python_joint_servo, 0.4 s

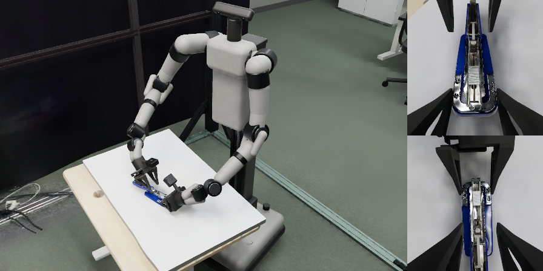R joints -6 37 -26 -91 -13 3 -62, 464 -96 64, 1 66 -75, 100 -2 0, 42. L joints -4 12 -22 -63 -21 -17 -61, 460 -20 17, 0 -82 -57, -100 1 -1, 56. Torso joints 640. Base. Camera 1396 920 1255, -65 -51 -56, -62 78 0
right.servo_j([-0.097, 0.639, -0.456, -1.597, -0.227, 0.052, -1.090])
right.gripper.move(0.042)
left.servo_j([-0.078, 0.204, -0.375, -1.099, -0.372, -0.300, -1.058])
left.gripper.move(0.056)
torso.move(0.640)
base.move(0.000, 0.000, 0.000)

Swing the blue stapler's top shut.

right.servo_j([-0.097, 0.693, -0.396, -1.544, -0.200, -0.054, -1.127])
right.gripper.move(0.043)
left.gripper.move(0.016)
